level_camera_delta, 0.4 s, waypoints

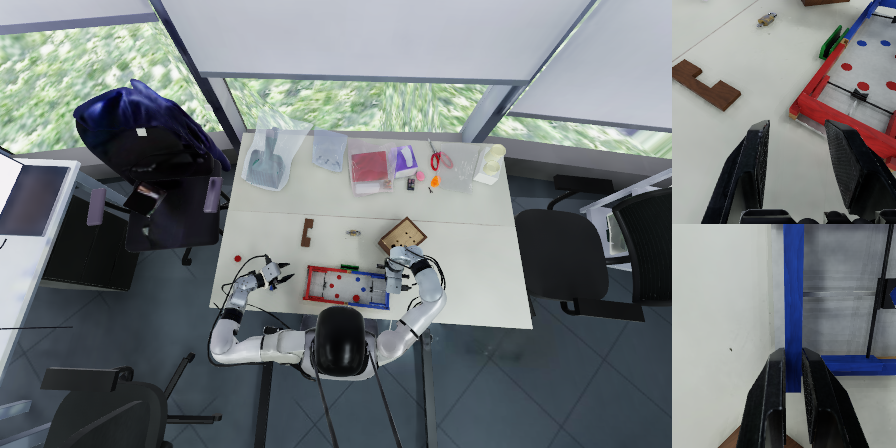R 213 1065 141, -2 95 -32, -99 2 13, 10. L -156 1026 173, 79 47 39, 44 -1 -90, 37. Camera 1122, 1 95 32, 100 -1 0

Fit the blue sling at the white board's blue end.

R499506500500500500490 L500500500500500500501
